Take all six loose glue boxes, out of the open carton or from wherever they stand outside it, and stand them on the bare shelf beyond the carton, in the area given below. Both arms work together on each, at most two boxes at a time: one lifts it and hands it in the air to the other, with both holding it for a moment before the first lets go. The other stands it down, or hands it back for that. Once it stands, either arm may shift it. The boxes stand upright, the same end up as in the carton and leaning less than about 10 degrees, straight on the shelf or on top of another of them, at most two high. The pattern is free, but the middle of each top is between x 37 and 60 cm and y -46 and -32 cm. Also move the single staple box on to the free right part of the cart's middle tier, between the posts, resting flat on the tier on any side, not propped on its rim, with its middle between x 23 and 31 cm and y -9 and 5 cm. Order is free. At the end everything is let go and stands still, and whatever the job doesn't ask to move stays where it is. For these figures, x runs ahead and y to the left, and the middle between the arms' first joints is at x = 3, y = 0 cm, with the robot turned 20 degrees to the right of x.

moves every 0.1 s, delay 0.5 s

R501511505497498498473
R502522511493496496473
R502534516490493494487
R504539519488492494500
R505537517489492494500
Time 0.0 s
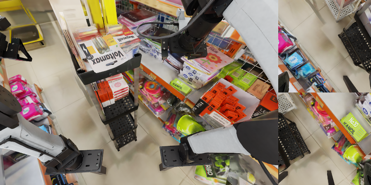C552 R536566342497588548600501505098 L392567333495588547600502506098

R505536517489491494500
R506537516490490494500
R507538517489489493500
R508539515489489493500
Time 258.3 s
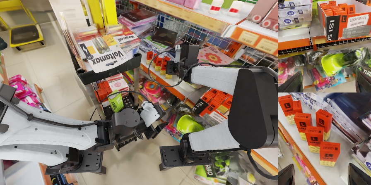C552 R549603378498553585600498503062 L527607302584526548550501413065

R496485500505499502500
R497490500503499501500
R497493500
R497493499
R497493499
R497493499
R497493500
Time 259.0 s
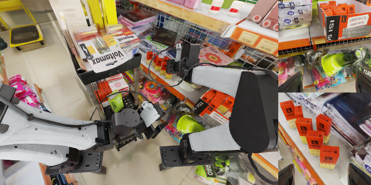C552 R549600378498550586600498503062 L527607302584526548550501413065

R497494500
R497495500
R497495500
R497495500
R497495500
R497495500
R497495500
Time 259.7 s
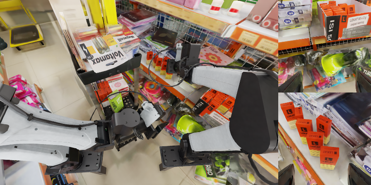C552 R549600378498550587600499503062 L527607302584526548550501413065

R497496500
R498497500
R498498500
R499498500
R499498500
R499498501
hold
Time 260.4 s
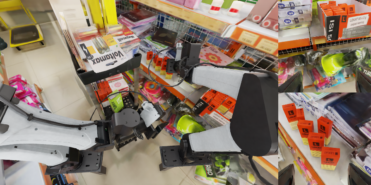C552 R549599378498549587600499503062 L527607302584526548550501413065

done
